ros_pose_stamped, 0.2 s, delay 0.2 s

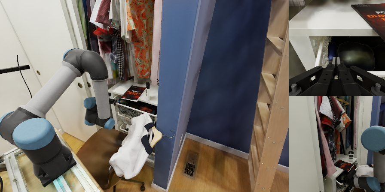R 548 294 -56, 84 23 -50, 27 -96 1, 1. Camera 24 -549 636, 60 57 -56, 68 -73 -1
pose: {position: {x: 0.5481, y: 0.2939, z: -0.0563}, orientation: {x: -0.857, y: -0.121, z: -0.497, w: 0.065}}
gripper: {position: 0.0012}

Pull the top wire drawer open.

pose: {position: {x: 0.5418, y: 0.2909, z: -0.0584}, orientation: {x: -0.859, y: -0.121, z: -0.494, w: 0.064}}
gripper: {position: 0.0005}
